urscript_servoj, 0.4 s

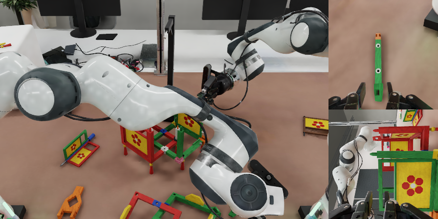R joints 4 51 13 -88 58 74 -51, 424 -152 198, -74 67 2, -1 1 -100, 21. L joints -78 55 -28 -77 69 120 -79, 29 -248 77, 53 -24 -81, -72 -63 -29, 36. Camera -502 0 817, 81 -1 -59, 0 -100 1
servoj([0.0678, 0.8937, 0.2340, -1.5437, 1.0038, 1.2921, -0.8940]) # right
rq_move(193) # right
servoj([-1.3573, 0.9681, -0.4854, -1.3413, 1.2027, 2.1029, -1.3836]) # left
rq_move(147) # left

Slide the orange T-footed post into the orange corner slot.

rq_move(195) # right
servoj([-1.3602, 0.9672, -0.4855, -1.3376, 1.2026, 2.0997, -1.3831]) # left
rq_move(145) # left
